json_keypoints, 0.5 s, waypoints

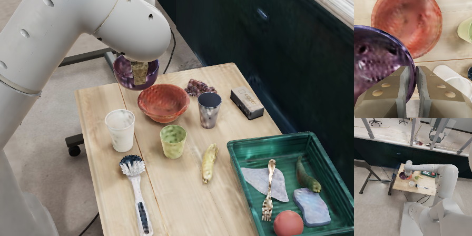R 474 185 164, 0 1 -100, -13 -99 -1, 7. Camera 231 -831 971, 25 69 -68, 94 -34 0
{"arm": {"points": [473.6, 183.7, 283.7, 475.8, 198.0, 163.8, 472.4, 171.1, 163.6]}}

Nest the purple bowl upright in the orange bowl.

{"arm": {"points": [538.6, 126.8, 228.0, 540.2, 137.5, 108.0, 537.4, 117.7, 107.9]}}
